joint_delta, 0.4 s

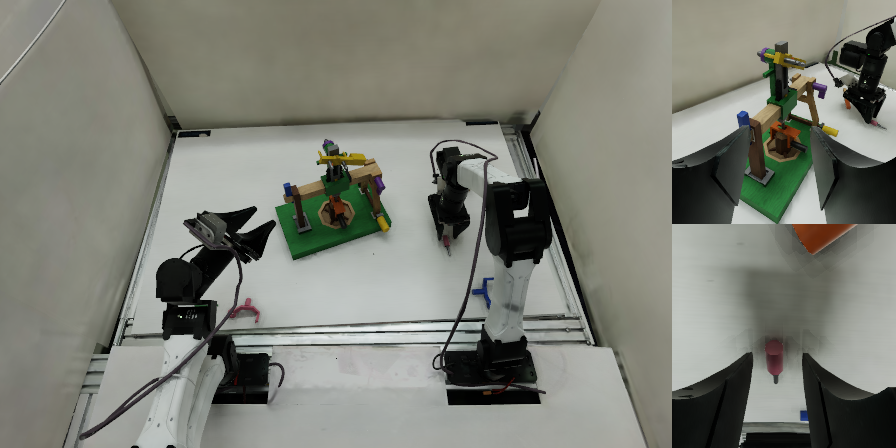R joints 6 121 86 -55 0 3, 354 -262 22, 1 -1 -100, 7 -100 1, 39. L joints 0 27 18 25 38 -11, 239 195 303, 75 -61 24, -63 -78 1, 50. Camera -191 23 964, 53 2 -85, -1 -100 -3

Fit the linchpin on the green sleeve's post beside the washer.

R503501487514499498501 L500500500500500500501
